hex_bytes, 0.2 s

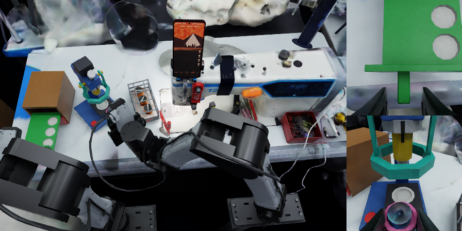R -184 714 390, -63 21 75, 77 0 64, 30. L -427 732 256, -1 82 57, 100 0 3, 34. Camera 826, 0 88 47, 100 0 0

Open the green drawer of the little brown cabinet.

8146D08439A97D3789BDD86D8336FD7BC8187F6A4B
